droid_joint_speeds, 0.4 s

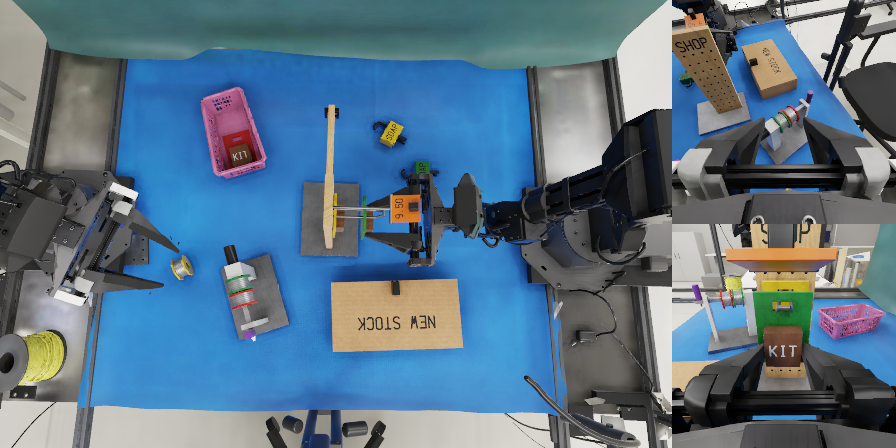R joints 0 16 66 -2 -84 2, -1 -78 125, -1 100 -1, 100 1 1, 37. L joints -19 -57 63 -4 16 4, -92 214 246, -31 -84 -44, -94 34 1, 43. Camera -132 -15 771, 19 0 -98, 2 -100 1

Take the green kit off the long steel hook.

[0.00, -0.09, 0.12, 0.00, -0.03, 0.00, 0.60, 0.01, 0.00, 0.00, -0.02, 0.00, 0.02, 0.34]
